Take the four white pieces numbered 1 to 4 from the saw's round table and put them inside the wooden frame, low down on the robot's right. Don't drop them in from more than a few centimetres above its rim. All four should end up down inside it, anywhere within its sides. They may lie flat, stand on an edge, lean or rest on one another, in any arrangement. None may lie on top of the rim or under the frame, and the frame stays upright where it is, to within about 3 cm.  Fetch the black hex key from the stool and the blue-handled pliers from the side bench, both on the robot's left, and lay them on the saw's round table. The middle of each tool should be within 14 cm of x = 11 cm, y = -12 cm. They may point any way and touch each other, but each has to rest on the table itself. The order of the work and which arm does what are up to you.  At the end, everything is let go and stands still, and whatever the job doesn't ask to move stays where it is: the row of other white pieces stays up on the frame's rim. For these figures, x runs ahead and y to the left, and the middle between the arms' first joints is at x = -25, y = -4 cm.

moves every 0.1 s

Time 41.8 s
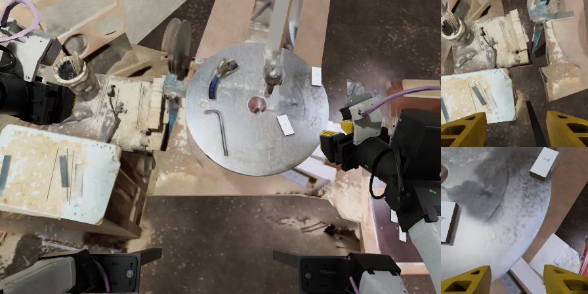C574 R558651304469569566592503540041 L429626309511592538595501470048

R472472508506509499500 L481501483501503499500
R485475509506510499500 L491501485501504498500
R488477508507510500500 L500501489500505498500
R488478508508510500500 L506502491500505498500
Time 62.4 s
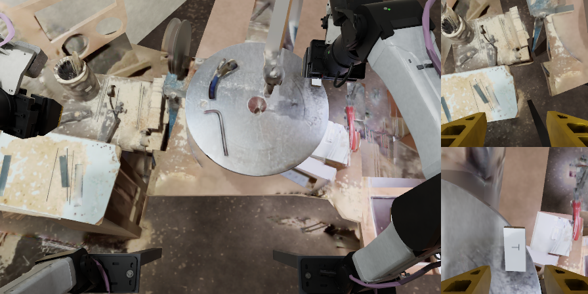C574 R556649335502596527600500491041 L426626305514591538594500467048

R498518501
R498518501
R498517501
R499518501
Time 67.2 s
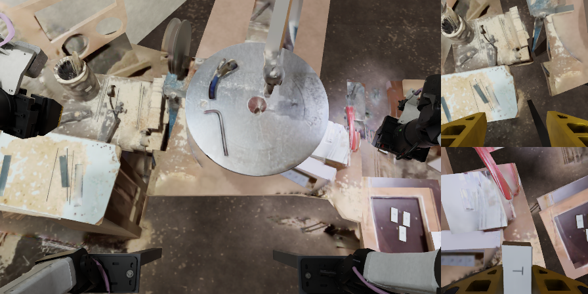C574 R601677301508599514591499458019 L426626305514591538594500467048

R525528486503509499490
R525530486502509500490
R525532485502509500490
R525533484501509500490
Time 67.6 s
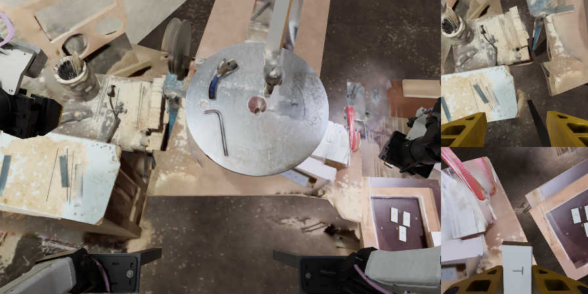C574 R608687295509599512585499448019 L426626305514591538594500467048

R524532484502509500490
R524532484502508500490
R523532483502508500490
R523532483501508500490
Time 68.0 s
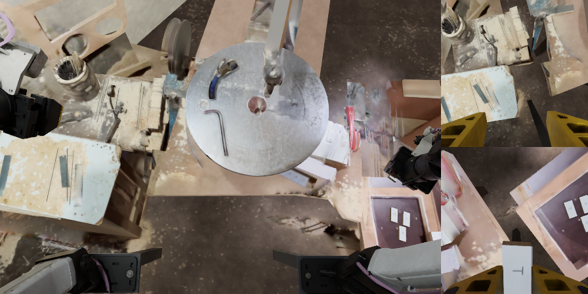C574 R616698288509599510579499439019 L426626305514591538594500467048

R522532482501508500490
R522532482501508500490
R521532480501508500490
R520533479501508500490
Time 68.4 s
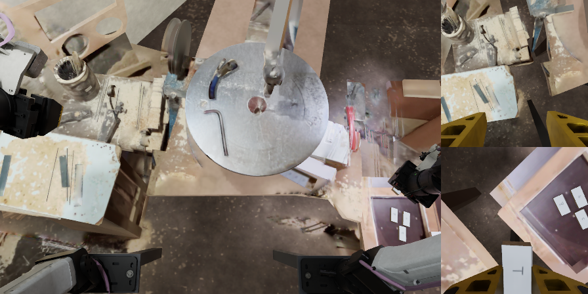C574 R623708281508599507573499431019 L426626305514591538594500467048

R519533479502508500490
R518533478502507500490
R517532478501507500490
R517532478501506499490
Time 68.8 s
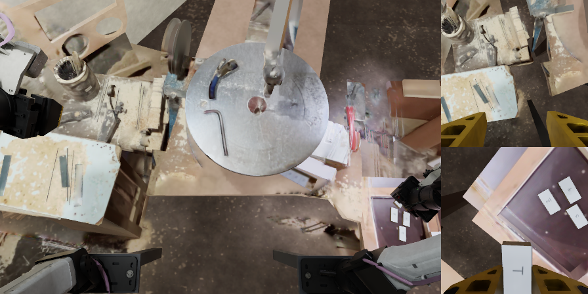C574 R629719273507600506566499425019 L426626305514591538594500467048

R517533479501506499490
R518534480501506499490
R519535482502505499490
R520534485502505498490
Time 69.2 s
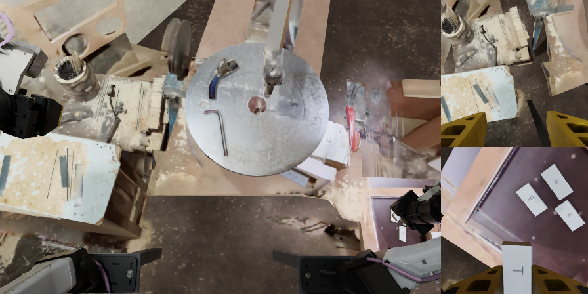C574 R633731265506600504560499420019 L426626305514591538594500467048

R515522491502503498490
R511520493502501498490
R509519494
R507523493
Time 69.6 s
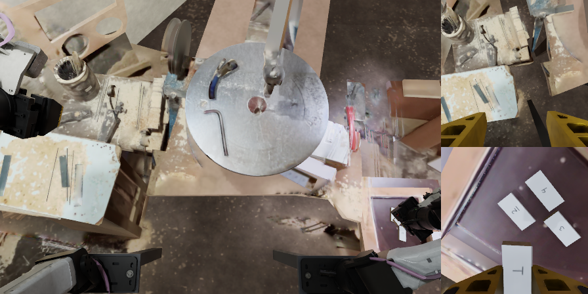C574 R637738262508600504558499419019 L426626305514591538594500467048

R504518494
R503515495
R503512498
R501513498
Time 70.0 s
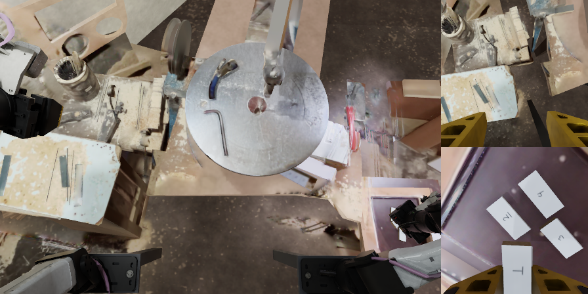C574 R638743261509600505558499419019 L426626305514591538594500467048

R499512498
R498511497
R499511497
R499511497
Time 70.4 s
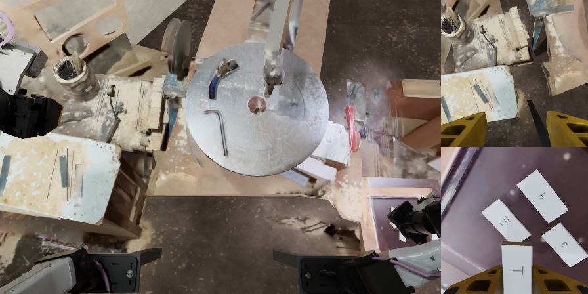C574 R638746260508600504559499419019 L426626305514591538594500467048

R498509497
R497506498501501501517
R497503498501501501517
R497502498501501501515
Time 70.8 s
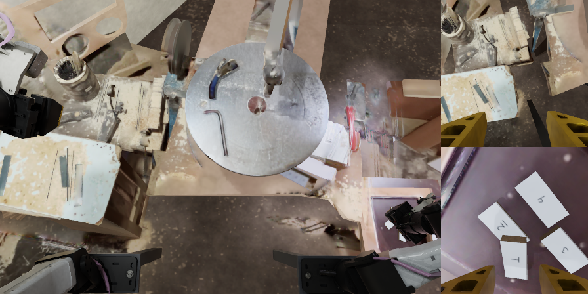C574 R639747260509599505559499419035 L426626305514591538594500467048

R496502498
R496502498
R496502498
R496502498
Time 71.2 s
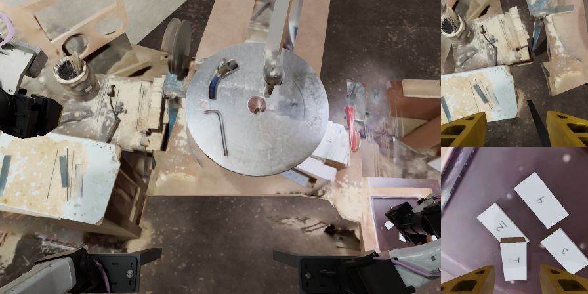C574 R639748260509599506558499419035 L426626305514591538594500467048

R496501498
R497501499
R498500499
hold
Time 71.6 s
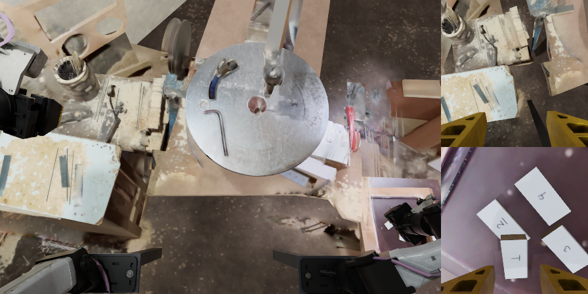C574 R638748260508600506558500419035 L426626305514591538594500467048

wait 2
R500492500
R500483500
R500469501
R504456503
R507445505
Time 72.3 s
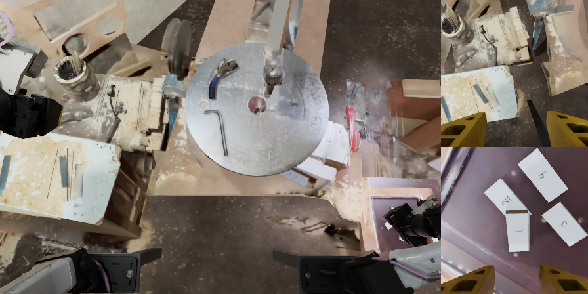C574 R635741259506600505558500419035 L426626305514591538594500467048

R507441505
R501445503
R495451501
R494469500
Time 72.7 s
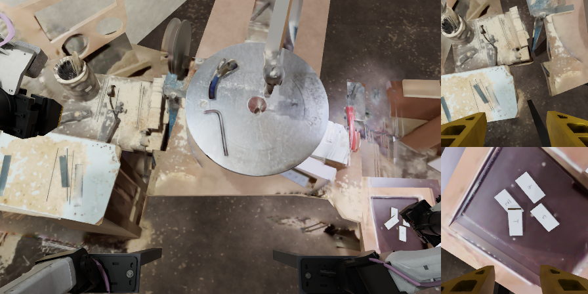C574 R638725259510599506558499418035 L426626305514591538594500467048

R493483500
R495492500
R497494501
R500493503
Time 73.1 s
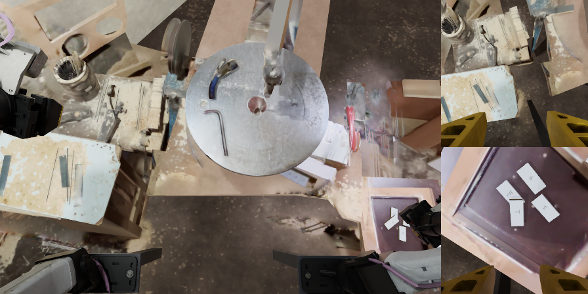C574 R635724259507600505558500418035 L426626305514591538594500467048

R502493503
R503493503
R504494503
R503497502
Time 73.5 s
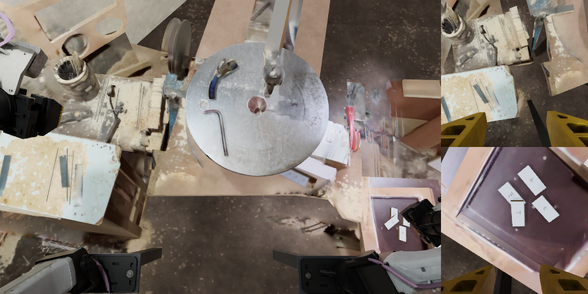C574 R636722259508600506558500418035 L426626305514591538594500467048

hold
hold
hold
hold
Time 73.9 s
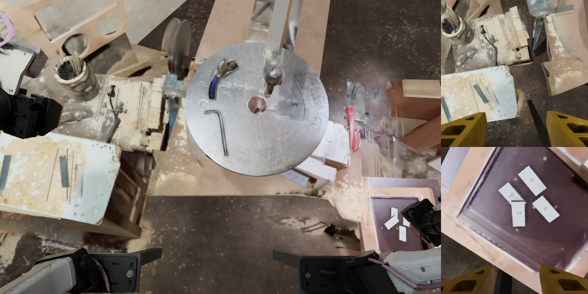C574 R636722260508600506557500418035 L426626305514591538594500467048

hold
hold
hold
hold
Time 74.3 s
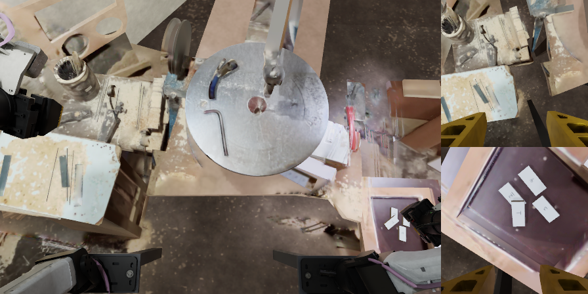C574 R636722260508600506557500418035 L426626305514591538594500467048

hold
hold
hold
hold
